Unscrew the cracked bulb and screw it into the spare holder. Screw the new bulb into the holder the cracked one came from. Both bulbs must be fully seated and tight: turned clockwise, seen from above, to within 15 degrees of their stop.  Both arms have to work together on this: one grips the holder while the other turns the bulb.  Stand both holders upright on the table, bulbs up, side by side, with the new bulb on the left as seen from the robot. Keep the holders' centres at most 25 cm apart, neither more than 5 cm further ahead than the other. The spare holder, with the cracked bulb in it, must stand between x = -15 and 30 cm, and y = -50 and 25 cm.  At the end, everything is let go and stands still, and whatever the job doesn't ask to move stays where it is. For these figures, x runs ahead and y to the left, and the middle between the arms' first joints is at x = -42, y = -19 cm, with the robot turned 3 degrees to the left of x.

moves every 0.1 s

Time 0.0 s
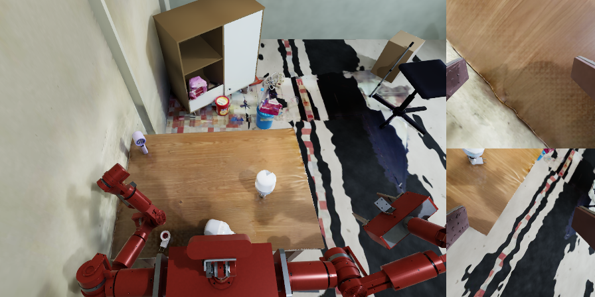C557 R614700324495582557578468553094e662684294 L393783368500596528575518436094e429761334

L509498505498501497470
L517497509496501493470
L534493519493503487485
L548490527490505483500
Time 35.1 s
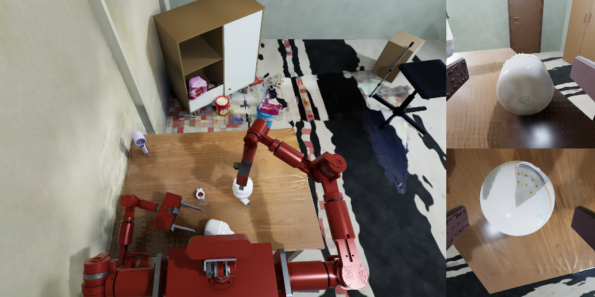C557 R521764379498600500530500595094e583700354 L469787340596504473473501404094e392798296

hold
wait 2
L503509498500501500500
L506519496
L512531492500502499500
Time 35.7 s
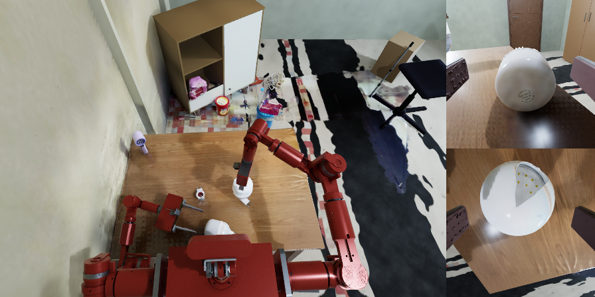C557 R521764379498600500530500595094e583700354 L471793339596504472472502404094e394798295

L517540490499503499500
L520525490
L522510491
L516503494
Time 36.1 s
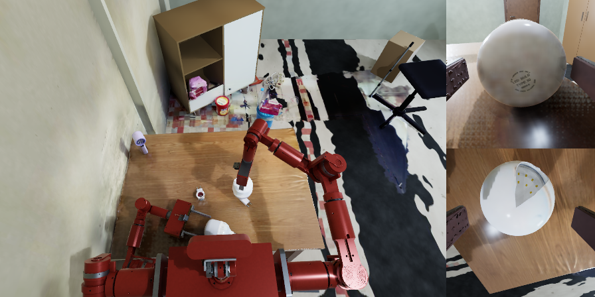C557 R521764379498600500530500595094e583700354 L479802336595503470470500405094e399799293

L510501496
L506500497
L503500499
L501500500500501499477
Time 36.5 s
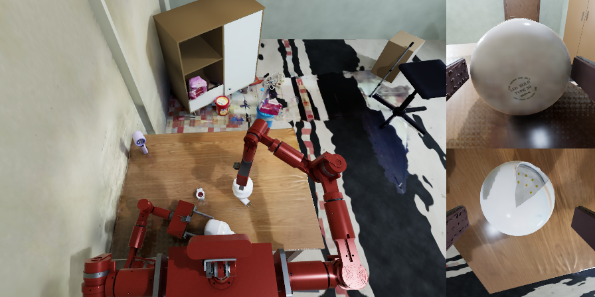C557 R521764379498600500530500595094e583700354 L482802335595503470470501405093e400799292

L501500500500501499477
L501500500500500500480
L500500499500500500480
L500500500500500500480
L500500500
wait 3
L500490502500500502490
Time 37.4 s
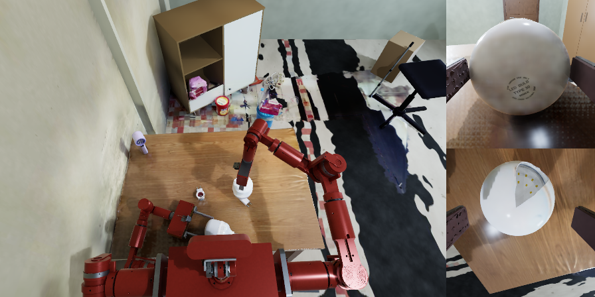C557 R521764379498600500530500595094e583700354 L482801335595503470470500405091e400799294

L499480503499500503490
L496474516496500516490
L493471528492500529490
L491474533492498533490
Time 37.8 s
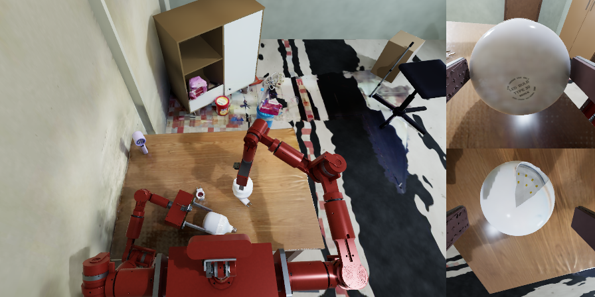C557 R521764379498600500530500595094e583700354 L480791342591527468473481406091e398792306

L490477535493497534490
R490501494502501502470 L490478536493494534490
R481503489503502504470 L490477536494492534490
R464507480507504508485 L490477535496491533490
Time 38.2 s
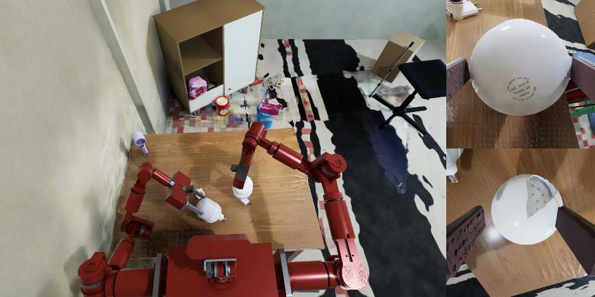C557 R515765375493600505534498594064e583700354 L474782357570565470499459409091e398771332

R450510472511506512500 L491476535498489533490
R446513471513507515500 L491476535499487532490
R444517472514508517500 L491476535500486532490
R448521477515508519500 L491477533502485531490e528425519
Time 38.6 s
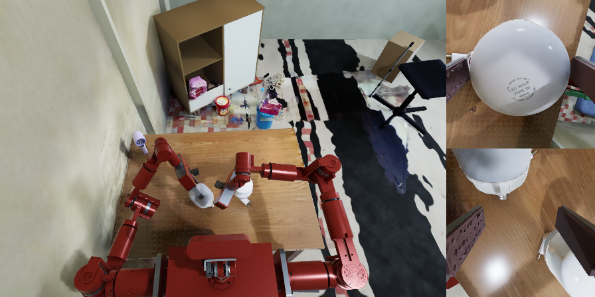C557 R492771363471592526547491588064e580704354 L470773372536590478537464414091e408743347

R451523481515508520500 L491477532504485530490e534426509
R460523489515508520500 L491484527504487524490
R468524493514507518500 L495487521504490518490
R478524499513506517500 L497497512503494511490
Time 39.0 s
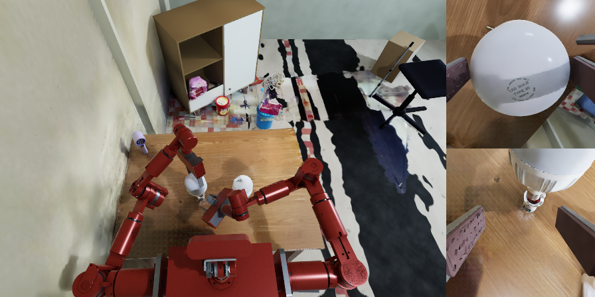C557 R478779359453576546560489579064e573710354 L466767381510598484559481422091e420721348

R483524502512506517500e487544500 L499504506502497505490
R490524507511506516500e492552499 L499505502
R494525508510506515500 Le495493501
R499525513511506515500 Le494492501
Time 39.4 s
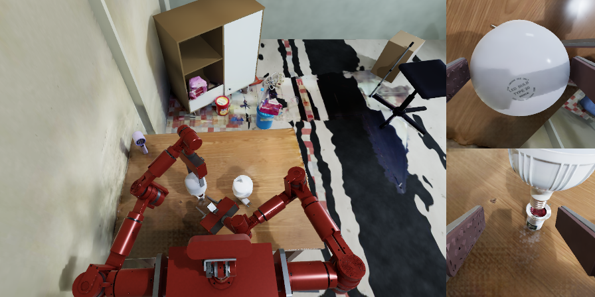C557 R473791362441550563570494571064e570732353 L466768382506599486562485423091e422719348

R502524516511506515500
R505523515509505513500e515557488
R506520513508504510500e519552486
R507514510505503507500
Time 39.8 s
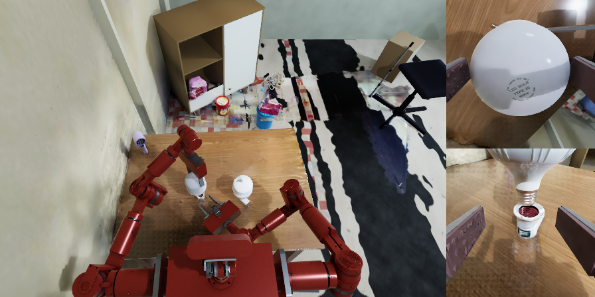C557 R474799368438531572576499565064e574752349 L466768382506599486562485423091e421718348

R504509505503501504500
R502504503 Le497494500
Re504508497 Le497493500
Re504506498
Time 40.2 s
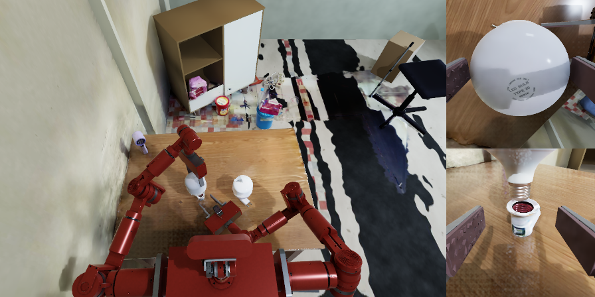C557 R475801370438528573576499565064e576756347 L466768382506599486562485423091e420717348

hold
hold
hold
R495505505499504500500
R491510511498508499500
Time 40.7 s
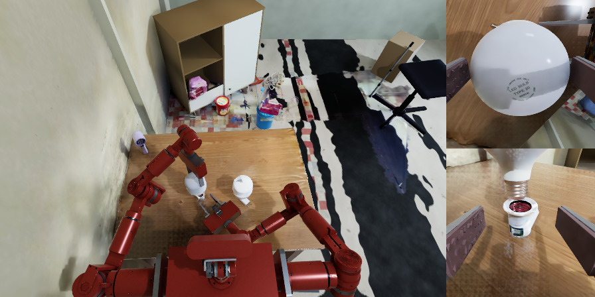C557 R474802372441528576579500562064e574758346 L466768382506599486562485423091e420717348

R487512518499507499500
R483512524499504500500e490516488
R487508519e498516490
R492506512
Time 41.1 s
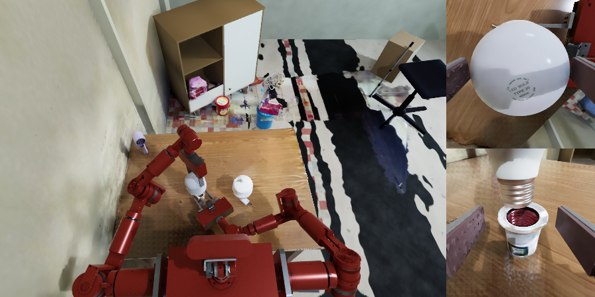C557 R468806379445530578582501557064e570763342 L466768382506599486562485423091e420717348

R495504507
R497501504
R499500501500500500460e503508496
R500500500500500500460e503508496
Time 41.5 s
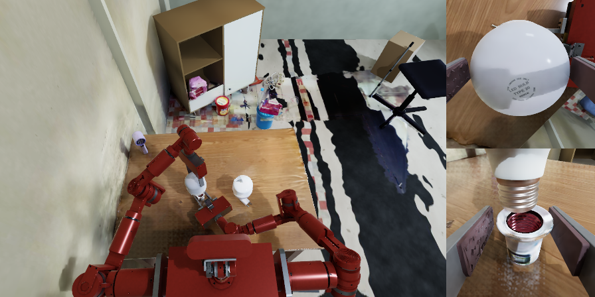C557 R466806381445529578582500557045e570764341 L466768382506599486562485423091e420717348

R501502500500500500473
R500500500500500500479
R500500500500500500479
R500500500500500500479
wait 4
L500502502
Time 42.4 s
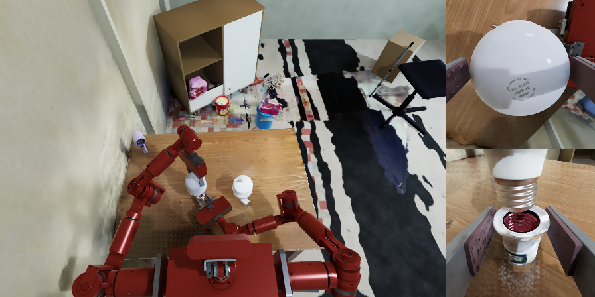C557 R466807381445529578582500557042e570765341 L466768382506599486562485423091e420717348

L501504503
L501507501499501500490
L501511501
L502511500
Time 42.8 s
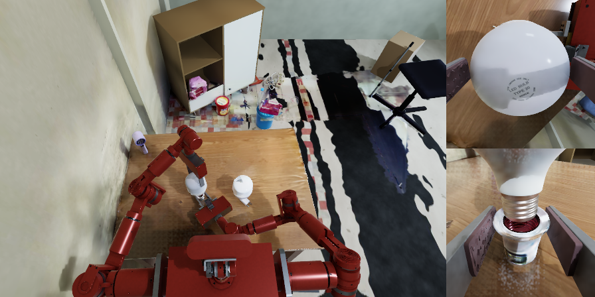C557 R466807381445529578582500557042e570765341 L467771383506599485561484423091e421718348

L501509499
L500506500e494498501
L500504499e495495501
hold
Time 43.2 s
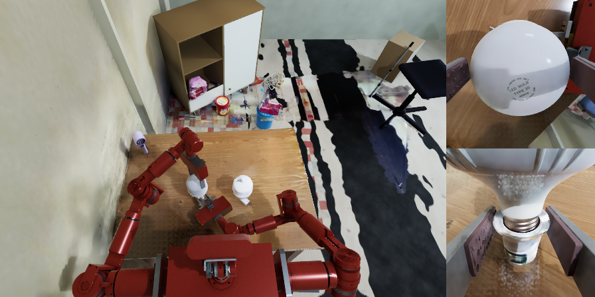C557 R466807381445529578582500557042e570765341 L467774383506599485561484422091e420719348

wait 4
L500501500
hold
hold
hold
L501502500500501499490
L501503500500503499490
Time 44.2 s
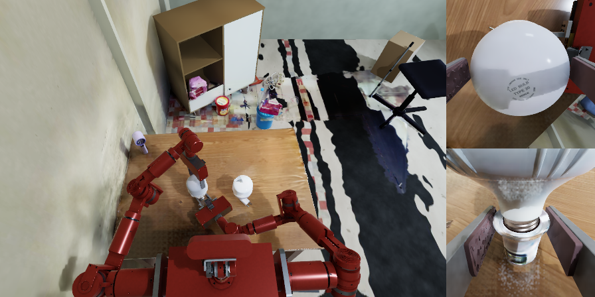C557 R466807381445529578582500557042e570765341 L467774382506599485561484422091e419719348

L500502500500506499490
L500501499500507499490
L500500499501508499490
L500500500501510499490
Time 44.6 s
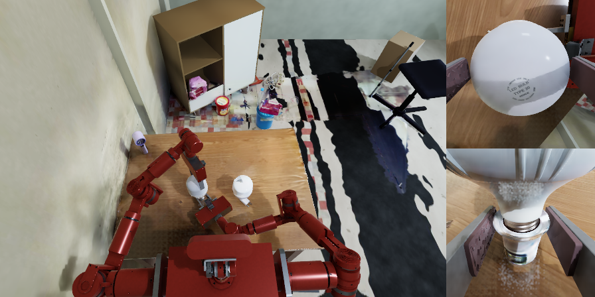C557 R466807381445529578582500557042e570765341 L467775382506599485550484415091e419719348

L500501500501511499490e497494500
L500501499501512499490e495494501
L500500500502513498490
L500500499502514498490
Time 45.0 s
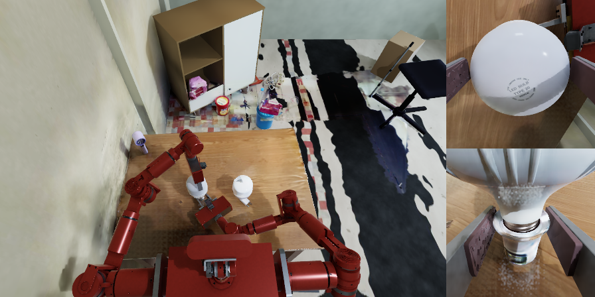C557 R466807381445529578582500557042e570765341 L467775382505599486532485407091e418718348

L500501499502516498490
L500501499502517498490
L500501499502518498490
L500501500501519498490
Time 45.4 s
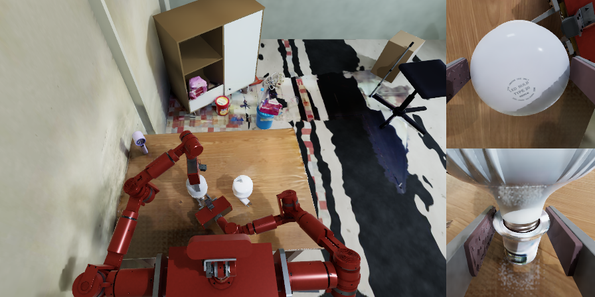C557 R466807381445529578582500557042e570765341 L467775381505599487508487401091e416718349

L499504500502522497490
L499502500502519497490e492497502
L499501500502518498490e493496501
L499504501502521498490
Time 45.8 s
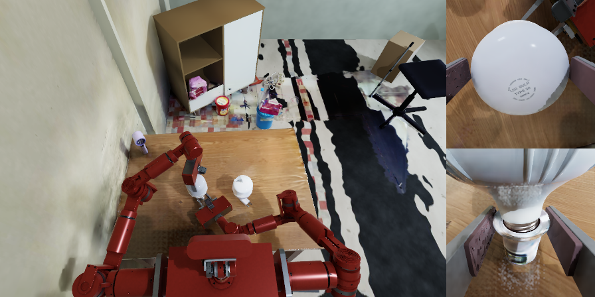C557 R466807381446529579582500557042e570765341 L467775381505599489482490402090e415717349

L499501500502520497490
L499505501502524496490e492503502
L499504500502520497490
L500500500500500500490
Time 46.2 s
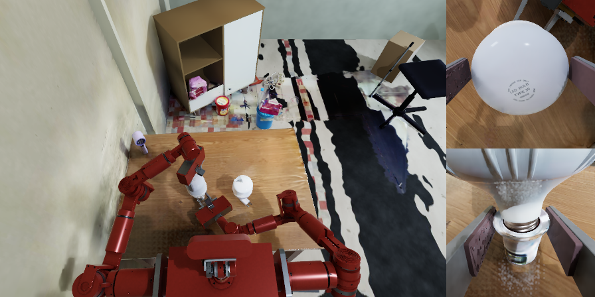C557 R466806381446529579582500557042e570765341 L466774381506599490461493408089e412717349

L500500500500500500490
L499497500
hold
L500500500501512498490
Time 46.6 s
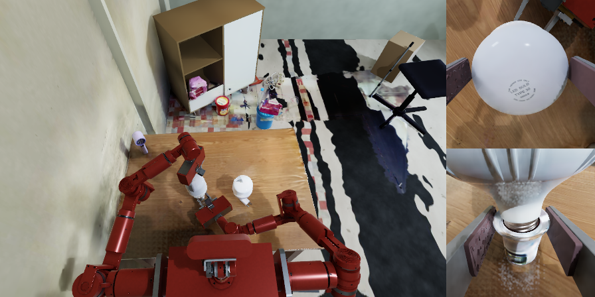C557 R466806381446529579582500557042e570765341 L466774381506599490459493409088e412717349

L499500499502523497490
L499500499503526497490
L499500499503527497490
L498500499503526497485
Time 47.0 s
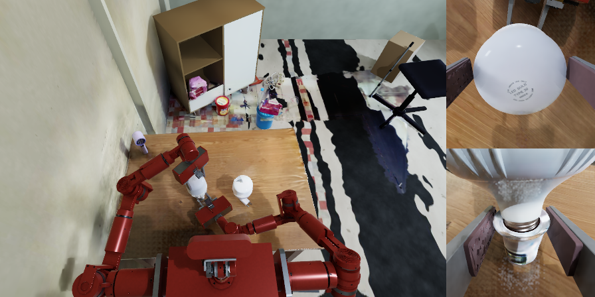C557 R466806381446529579582501557043e570765341 L467774380507599491433498425085e410717349

L498501499503528496486
L499501500501518498487
L500501500500506500490
hold
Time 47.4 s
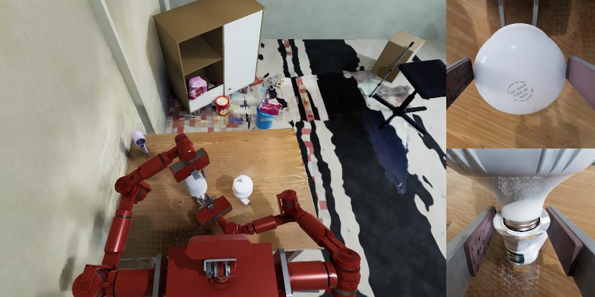C557 R466806381446529579582501557042e570765341 L466773380508599492418502443084e408718350

hold
hold
L499501500500502500514
L499501500500502500511
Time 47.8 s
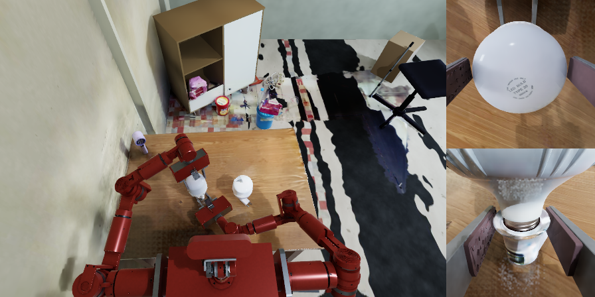C557 R466806381446529579582500557042e570765341 L466774380508599492417502444087e408718350

L500501500500501500507
hold
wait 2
L499492501
L499484501
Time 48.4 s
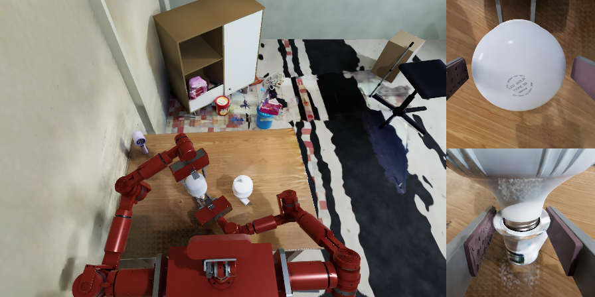C557 R466806381445529579582500557042e570765340 L465772381507599492417502445094e409716350

R501500500500500502490 L497476499
R501500500500500505490e509514492 L495472497
R501500500500500503523e508515491 L496479497
R501501500500500501523 L498487497
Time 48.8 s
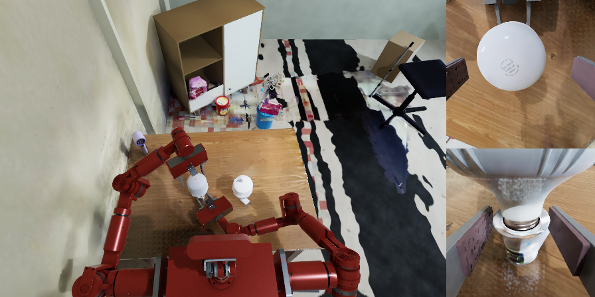C557 R467807381444527578582503557057e573769339 L464763380507599492416502446094e409711349

R506497492500500500516 L499494498
R511494483
R517492474
R522489468e516513492
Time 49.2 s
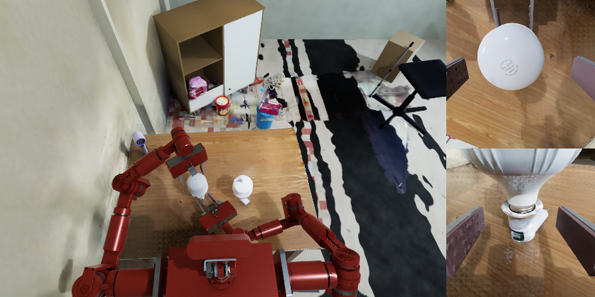C557 R472804372444527578582503557065e576770338 L464762379507599492416502446094e409710349

R517492477e513513492 Le496494500
R510497487 Le496494500
R505498494
hold
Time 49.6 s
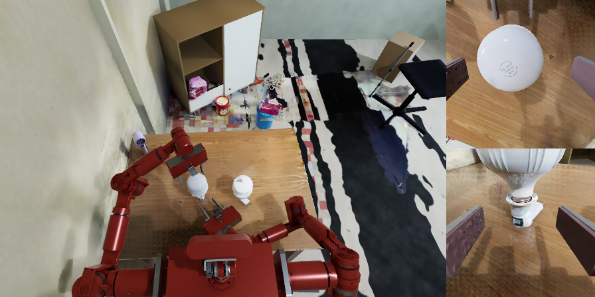C557 R476802367444527578582504557065e580773336 L464762379507599492416502446094e408709349

hold
hold
hold
hold
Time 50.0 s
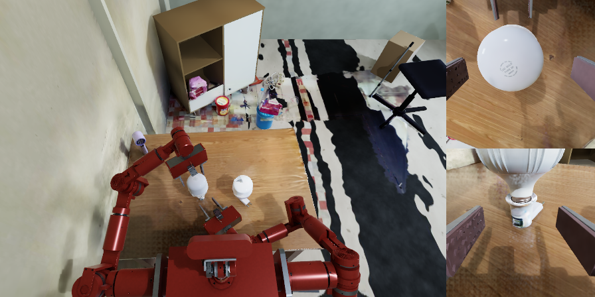C557 R476802367444527578582504557065e580773336 L464762379507599492416502446094e408709349

hold
hold
hold
hold
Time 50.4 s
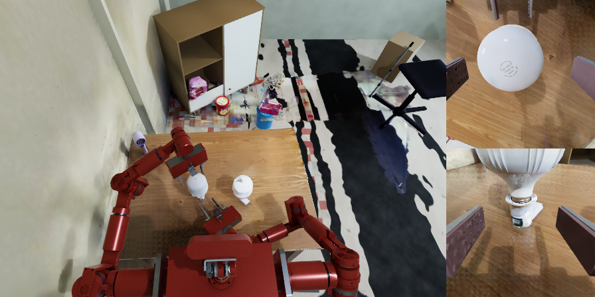C557 R476802367444527578582504557065e580773336 L464762379507599492416502446094e408709349

hold
hold
hold
hold
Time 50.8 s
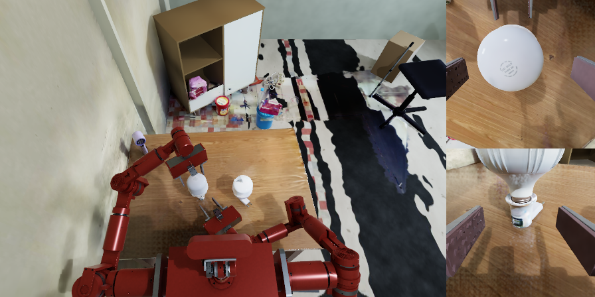C557 R476802367444527578582504557065e580773336 L464762379507599492416502446094e408709349

done
